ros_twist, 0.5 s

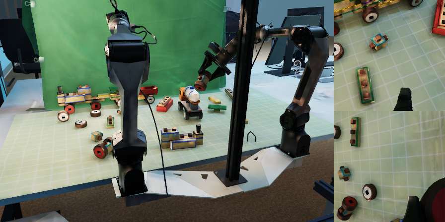R 310 -99 231, 32 59 -74, -3 -77 -63, 51. L 329 224 307, 68 -25 -69, -38 -92 -4, 52. Camera -689 424 499, 88 -31 -36, -33 -94 0

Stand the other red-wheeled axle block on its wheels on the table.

right_twist: {linear: {x: -0.038, y: 0.037, z: 0.047}, angular: {x: 0.39, y: -0.21, z: 0.09}}
right_gripper: {position: 0.040}
left_twist: {linear: {x: -0.007, y: -0.138, z: 0.024}, angular: {x: 0.00, y: -0.01, z: -0.45}}
left_gripper: {position: 0.052}
